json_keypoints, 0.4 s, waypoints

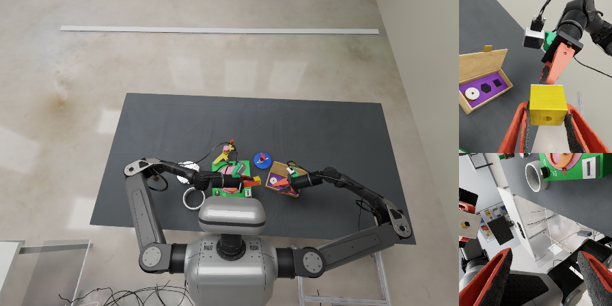R 281 -206 273, -16 84 -51, -24 -54 -81, 59. L 301 -94 318, 7 -96 -27, -71 -24 67, 29. Camera 78 5 1225, 37 1 -93, 3 -100 0
{"right": {"points": [301.0, -307.5, 334.7, 290.9, -184.9, 305.4, 271.8, -227.6, 241.2]}, "left": {"points": [292.2, 21.0, 351.3, 283.6, -100.0, 334.6, 318.2, -88.0, 302.0]}}

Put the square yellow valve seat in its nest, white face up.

{"right": {"points": [314.9, -277.8, 356.8, 333.1, -152.7, 360.5, 283.5, -169.1, 300.2]}, "left": {"points": [292.1, 20.9, 351.2, 285.7, -99.3, 332.4, 315.6, -89.0, 304.1]}}
